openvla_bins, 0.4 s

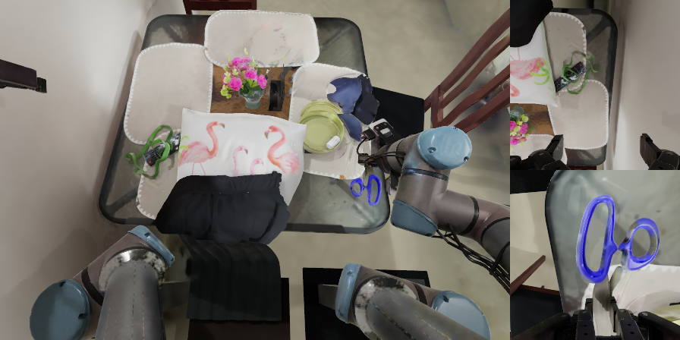R 340 -21 745, 4 5 100, -99 -9 4, 22. L -411 -145 443, 3 -9 100, -100 -1 3, 88. Camera 760, 0 -39 -92

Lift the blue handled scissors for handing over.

111 118 112 128 128 128 0 128 128 128 128 128 128 255
